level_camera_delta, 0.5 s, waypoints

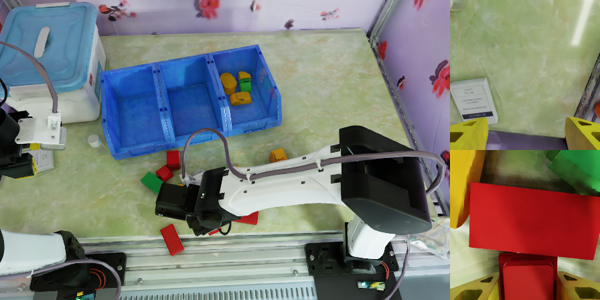R -39 689 208, -9 97 21, 90 -1 43, 31. L -400 538 287, 0 100 -1, 21 -1 -98, 51. Camera 707, 0 87 50, 100 0 0

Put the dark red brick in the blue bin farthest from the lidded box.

R515414524498504504469 L500500500500500500499
